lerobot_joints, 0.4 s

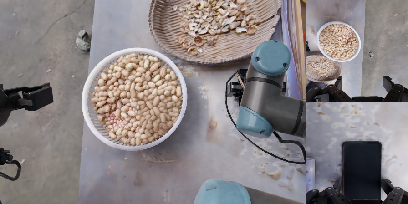R joints 75 -74 128 -143 -90 -14, 467 -197 4, 0 0 -100, 0 100 0, 88. L joints 72 -127 112 -103 -82 -17, 372 268 426, 48 -1 -88, -1 100 -2, 88. Camera 197 -59 1021, 24 14 -96, 3 -99 -14
{"right_j1.pos": 75.5, "right_j2.pos": -74.3, "right_j3.pos": 127.5, "right_j4.pos": -143.1, "right_j5.pos": -90.4, "right_j6.pos": -14.4, "right_grip.pos": 100, "left_j1.pos": 71.7, "left_j2.pos": -126.8, "left_j3.pos": 112.4, "left_j4.pos": -103.1, "left_j5.pos": -82.0, "left_j6.pos": -16.7, "left_grip.pos": 100}

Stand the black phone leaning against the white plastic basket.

{"right_j1.pos": 75.2, "right_j2.pos": -74.3, "right_j3.pos": 127.9, "right_j4.pos": -143.6, "right_j5.pos": -89.9, "right_j6.pos": -14.7, "right_grip.pos": 54, "left_j1.pos": 71.7, "left_j2.pos": -126.8, "left_j3.pos": 112.4, "left_j4.pos": -103.1, "left_j5.pos": -82.0, "left_j6.pos": -16.7, "left_grip.pos": 100}
